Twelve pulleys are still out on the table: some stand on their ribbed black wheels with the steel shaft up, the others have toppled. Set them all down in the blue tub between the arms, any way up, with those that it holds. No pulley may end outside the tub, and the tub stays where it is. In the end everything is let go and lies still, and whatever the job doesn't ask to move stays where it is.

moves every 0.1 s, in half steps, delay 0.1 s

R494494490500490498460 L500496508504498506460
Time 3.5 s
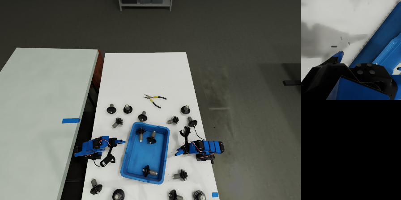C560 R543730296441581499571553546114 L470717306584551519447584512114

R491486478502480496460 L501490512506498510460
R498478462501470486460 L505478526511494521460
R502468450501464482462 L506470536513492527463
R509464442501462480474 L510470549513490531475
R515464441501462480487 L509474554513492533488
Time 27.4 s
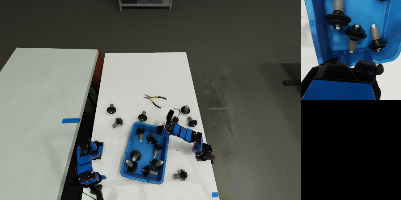C560 R516712318475597506595525484040 L440713254504599489413498451046

R520504543506494496500 L478518497512498505500
R528504553508488494500 L472522497512494505500
R535502566510490494500 L470524495514496505500
R524504545506494494500 L480520497512498503500
R526504541506494494506 L484518497510498502500
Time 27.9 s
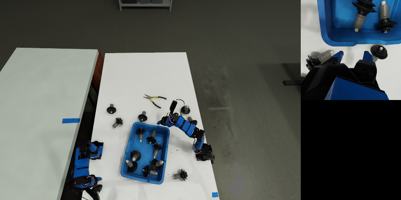C560 R523711331476596512596525491040 L435715252501600495415498447046

R536506550508488492506 L480518497510496502500
R543508560508492492500 L478518497512496503500
R528506539504494494500 L484514497510498502500
R534508536504492492500 L486514499510498500500
R546510542506488490500 L484516501512498501500
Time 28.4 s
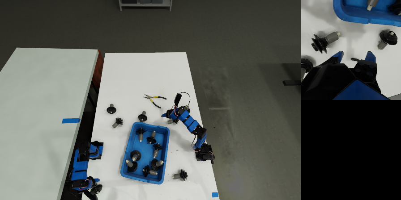C560 R531710343478596519597523499045 L432716251501600497418499443046

R554512549505492488500 L484516501512498501500
R536510534502494492500 L488514501512498501500
R541512530500494490500 L488516501512498501500
R550512534503490488500 L486520503512498501500
R560514541503492488500 L486522503512498501500
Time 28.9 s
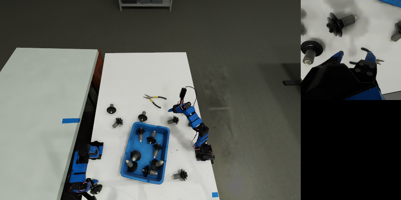C560 R543709353483595525598516507045 L430718250500600500420500440046

R541514528500494490500 L490518504510500500500
R543516524498494490500 L492520506510502500500
R555518525499490488500 L492522506508502500500
R559518525499494488500 L492522506508500500500
R547518520498494490500 L494522508510500500500
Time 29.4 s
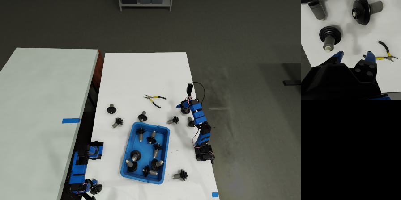C560 R556709361489595529599508512045 L429719249500600500420500439046

R535524514496492492500 L494520508510502500500
R526528509496494494500 L494518510510502500500
R520526507496494494500 L494518510510502500500
R518524503496494494500 L494518508510502500500
R516520505498494496500 L494516508510502500500
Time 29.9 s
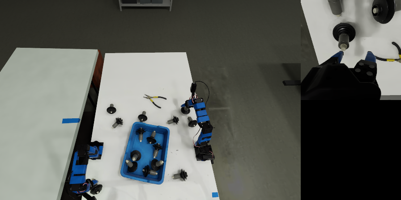C560 R564712364493595530599503515045 L429720249500600500421500439046

R512518503496494496500 L494516510510502500500
R512514503498494496500 L494516510510502500500
R512518503498494496500 L494516508510502500500
R512516503498496496500 L494516508510502500500
R506512500 L496512506506500500500
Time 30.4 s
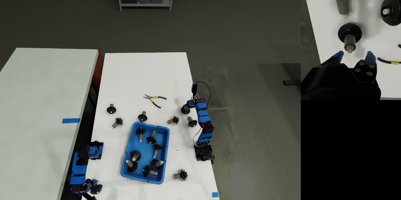C560 R567715365494595531598500517045 L429722250500600502420501440046

R502510500 L496506504
R500510500 L498504502
R500510500
R500510498
R500510498
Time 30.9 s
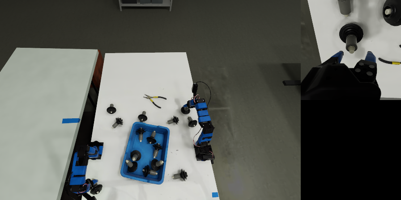C560 R568715365495595531598500518045 L428723250500600504420502440046

R500508500
R500504500
hold
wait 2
R500526504 L500522502
R502550510496500500500 L500546504
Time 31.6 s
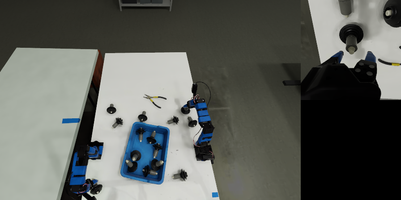C560 R568716366495595531598499519045 L428724250500600503420502440046

R502554506 L500550506
R500550506 L502544504
R500540504 L502534504
R500532502 L500526504
R494518498498498500464 L506514506502496500463
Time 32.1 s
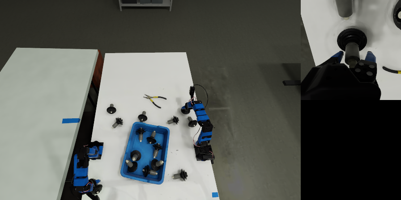C560 R567727368495595530598499519045 L428735251500600504420502440046

R488508495500496500464 L512504511502494500463
R490502498500496500475 L510500504500494500475
R494502498500498500485 L504498500498498500485
R496478498500498500485 L502476500498500500485
R496452498500498500485 L502452502500498500485
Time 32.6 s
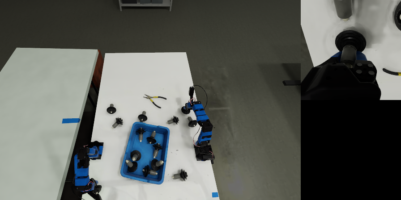C560 R567728368495595530598499519025 L429736252500600506421504438025

R472444491504484500490 L521424487492506500490
R448436494516472501490 L538408466480514499490
R458454492514478503490 L543428472478512499490
R484470501512492503490 L539456486482508497490
R498484504506500502490 L534470496488506497490
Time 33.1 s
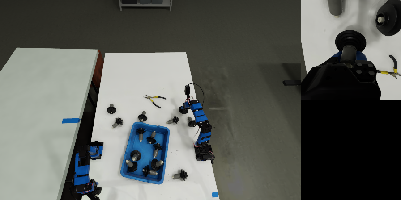C560 R561721364492596528595498532025 L434722250500600504417502445025

R498488504506500502490 L528472493488504497490
R498486504506500502490 L524474493488502497490
R498486502 L520478495488502497490
R498488502 L518480497490502498490
R498492502 L518478495490502496490
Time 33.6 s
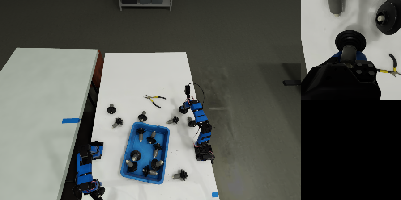C560 R560720365492595529595498532025 L439719250501600500414501448025

R498494502 L520476495488502495490
L520478497490502496490
L514482497492500498490
L508486496492500498490
L506488498494500498490
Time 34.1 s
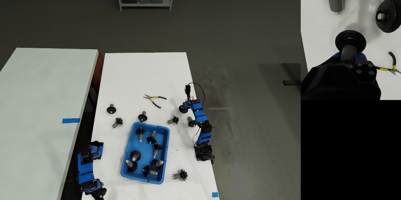C560 R560719365491595530595498532025 L441717249502600497413500450025

L506490498494500498490
L506490498494500498490
L506488498494500498490
L506490498
L504494498
L502496500
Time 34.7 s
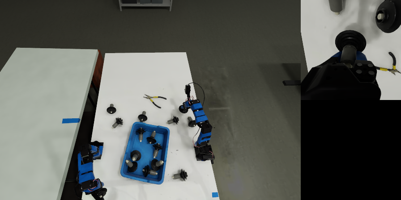C560 R560719365491595530595498532025 L442716249502600496413500450025

hold
hold
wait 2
R492494494498504502490 L506496500498506498490
R482486489498508506490 L512492503496512496490
R463474480496514510490 L526490507496520494490
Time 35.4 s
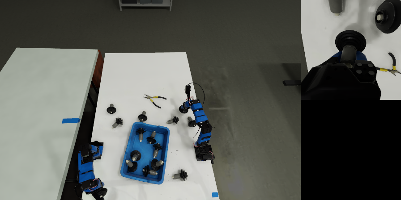C560 R560718364492595529595499531025 L443715249503600494412500453025

R443468471493516514490 L538490510496526492490
R453474476498512510490 L532492507498518494490
R455482472496512510490 L532494507498516494490
R448482462491518514490 L539496514500522492490
R438478457493516514490 L545496516502522492490
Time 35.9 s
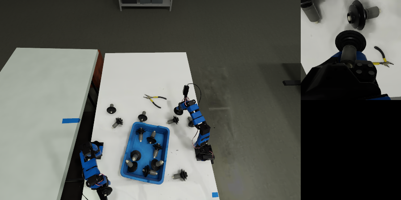C560 R549712358487596525598510515025 L452713252507599491404504473025

R461484472498508510490 L528496509500512496490
R465488468496508510490 L530500511502512496490
R456488454491516512490 L539502520504522494490
R449490444489514514490 L545500524504520492490
R466494462494508508490 L527502515504512496490
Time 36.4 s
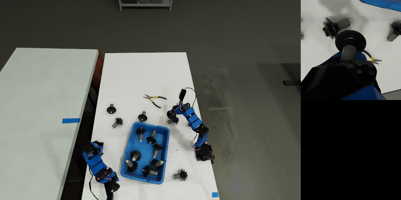C560 R537708348480595523598521501025 L461711256511599490401510490025

R472494459492510508490 L529502519504512496490
R467492444487518511490 L539500526506522494490
R459490432487514511490 L546500534508520492490
R476496459492506508490 L527502519504512496490
R480502455490510504490 L529502525506514496490
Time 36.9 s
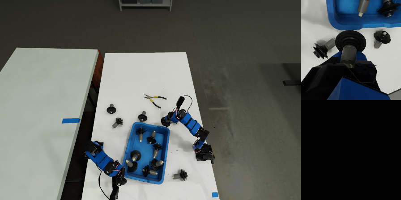C560 R529706336473595518595529487025 L471710263516598491402516507025

R475508441482518503490 L540500536508524494490
R471508435484514503490 L544500540508518494490
R475522445482516497490 L538500544510522492490
R476536453480520491490 L540500552512526493490
R480536463484516489490 L532502546510518494490
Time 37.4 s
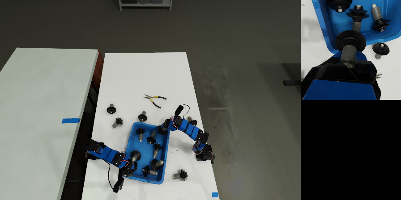C560 R523707323474596510590528467025 L480709273521598494407522529025

R491536484489512485490 L526502545510518496490
R500534496489516483490 L525502557514524497490
R502528500491514486490 L524502549510516496490
R502534500494508490490 L518510547512518501490
R502544502496508492490 L519516557516526505490
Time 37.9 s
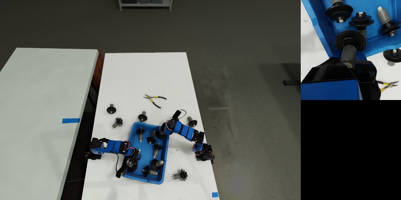C560 R522714320483599504587517455025 L487709286525597499416522549025

R502542502496506494490 L518516553512516505490
R502532500 L514524547510518506490
R502528498 L512538551511524513490
R502524498 L510538549510518510490
R504514498498502498516 L508544534506520508490
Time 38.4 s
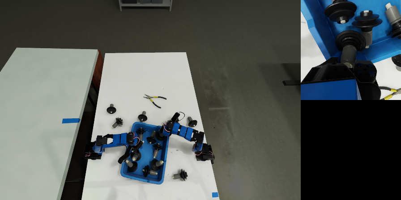C560 R522722320487599503587513453025 L490714300519598504427511567025

R506508498498502498516 L503558530505526512490
R508476496500500500512 L497570520503518514490
R510452496 L498568506502508510490
R497460470496514504500 L496556500500504508490
R487482445492528508500 L494544498500502506490
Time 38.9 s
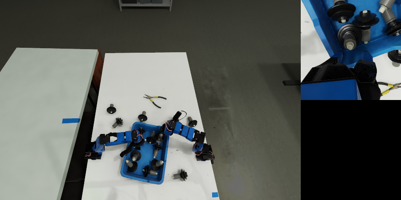C560 R522715319483598504585517450039 L492727306516599505438506578025

R483496427490524506500 L494526498500500504516
R485504425490520506500 L492516500500500506516
R485506425488516505500 L492512500500500506513
R492508454492508502500 L494510498
R494512454492508502500 L492492496
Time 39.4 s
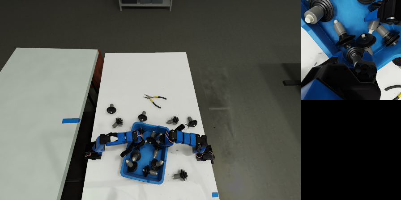C560 R518711303474597500571519432039 L492729306517598505438506578039

R491514438488518503500 L490472498
R492516424486516503500 L492462496
R496514454492508500500 L496482498
R500516454490508498500 L495486512500490500500
R499518438484516501500 L495480526498478498500
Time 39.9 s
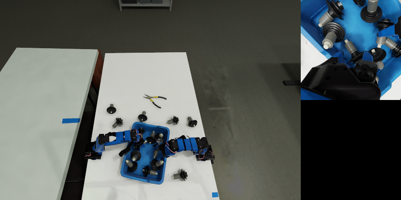C560 R516711289467594494560516422039 L491722306517598506437506578040

R501520430484514501500 L497476530498474498500
R515518433484516495507 L494478538498474498500
R525518431482518491507 L492480546498472496500
R527518439484514491500 L490486544498472498500
R542512454491512484500 L492494542498474498500
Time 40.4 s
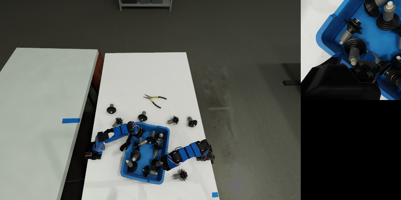C560 R518713273463592484546503411045 L490714316523597510423511563040

R560508463495514476500 L492502548498472498500
R560510467499512476500 L490508544496474502500
R563518477505512472500 L490510548496470500540
R571522481510512466500 L487514557496466498540
R555518487509508474500 L490514544496476500535
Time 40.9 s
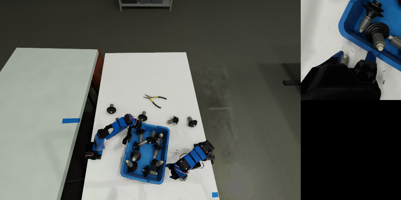C560 R529713264474595482535492407046 L488711327525595516413516546052

R547522490513508477500 L490518544496474500516
R548526494517510473500 L486522553496468498507
R538526496517506479500 L486522543496474502500
R528526499515506483500 L493526532494480502500
R526526501515506483500 L493530530494478502500
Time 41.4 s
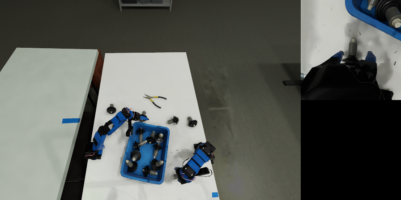C560 R540715261490599490525493403046 L485712341526594522405521523088

R524524501515504485500 L491530528494480502500
R520522503515502487500 L495524522496484500500
R516520505513502487500 L497522514496490502500
R510524504510502490500 L500524508496494504500
R508526504508502492500 L502526504496496504500
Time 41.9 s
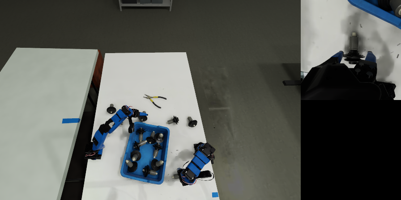C560 R544718261496600496522497402046 L483715346524594524403522510088

R510528504508502492500 L502530504496496504500
R508528502508500492500 L502530504494494504500
R508526502508500492500 L498534502494494506500
R508526502506500494500 L498532502494496506500
R508520504506500494500 L496524498494496506500
